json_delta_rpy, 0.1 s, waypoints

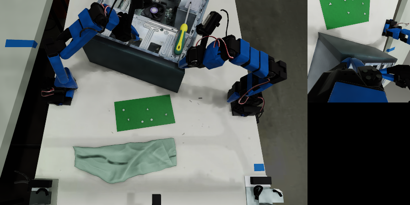R 35 -66 183, 8 65 -76, -15 76 63, 0. L 138 63 181, 29 -52 -81, -95 -27 -17, 5. Camera -266 5 678, 34 -2 -94, 5 -100 4

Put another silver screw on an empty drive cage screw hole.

{"right": {"position": {"x": 2.0, "y": 0.1, "z": -8.0}, "rotation": {"roll": -0.1, "pitch": -0.1, "yaw": 0.1}}, "left": {"position": {"x": 23.5, "y": 11.2, "z": -6.0}, "rotation": {"roll": 0.4, "pitch": 0.3, "yaw": 4.0}, "grip": 0.00}}
